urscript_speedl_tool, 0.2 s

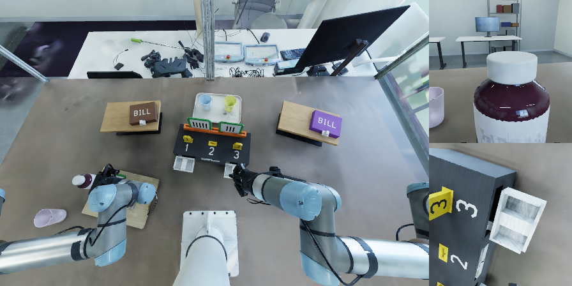R 69 603 82, -40 86 30, 10 37 -92, 0. L -554 673 62, -94 31 17, 17 0 98, 87. Camera 802, -1 94 35, 100 1 0

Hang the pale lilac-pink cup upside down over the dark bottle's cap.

speedl(in_tool([0.000, 0.000, 0.000, 0.00, 0.00, 0.00]), a=5) # right
rq_move(255) # right
speedl(in_tool([-0.005, -0.002, -0.148, 0.00, 0.00, 0.00]), a=5) # left
rq_move(0) # left
